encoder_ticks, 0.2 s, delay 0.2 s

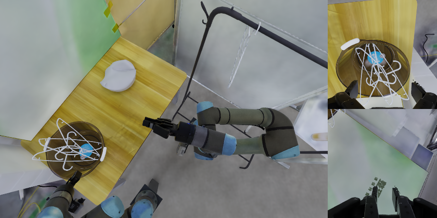R joints 129 -139 124 -169 -107 59, 208 -66 658, 92 38 6, -24 45 86, 27. L joints 71 -126 113 -103 -83 -15, 375 357 402, 44 -1 -90, 2 100 0, 88. Camera 85 -6 1239, 17 -23 -96, -80 -61 0
3516,472,3461,121,825,2719,27,2861,620,3328,881,1107,1879,88

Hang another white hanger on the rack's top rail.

3477,753,3327,117,923,2699,28,2861,620,3328,881,1107,1879,88
